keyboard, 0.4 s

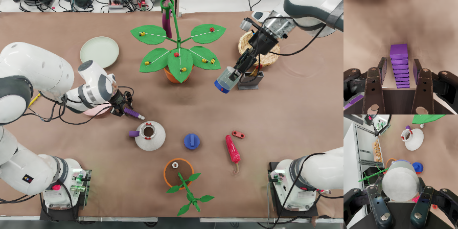R 210 659 390, -55 70 -46, 25 66 71, 65. L -236 1029 402, 29 94 -18, 52 0 86, 40. Camera 1053, -1 94 35, 100 1 0

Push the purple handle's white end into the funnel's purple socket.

R> x40 L> x1
